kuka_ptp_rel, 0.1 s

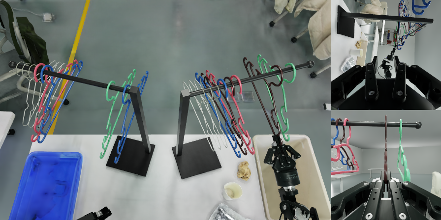R joints 10 -36 76 64 63 35 -26, 487 -408 419, 92 20 33, 22 -98 -1, 6. L joints 29 51 -72 -109 -123 32 37, 238 191 337, 58 -82 -5, 9 0 100, 39. Camera 159 -25 1223, 48 2 -88, 2 -100 -1

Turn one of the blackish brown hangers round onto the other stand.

R: PTP_REL {A1 0.01, A2 -0.16, A3 0.01, A4 0.00, A5 -0.02, A6 -0.03, A7 -0.14}
R: GRIP(0.0)
L: GRIP(40.5)
